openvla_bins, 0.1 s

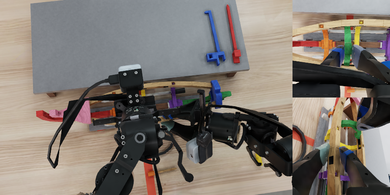R 42 47 744, -92 -11 37, -13 -83 -55, 16. L -24 13 725, -7 -26 96, 99 -14 3, 10. Camera 824, 0 -26 -97

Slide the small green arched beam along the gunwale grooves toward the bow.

128 128 128 128 128 128 33 126 128 128 128 128 127 19
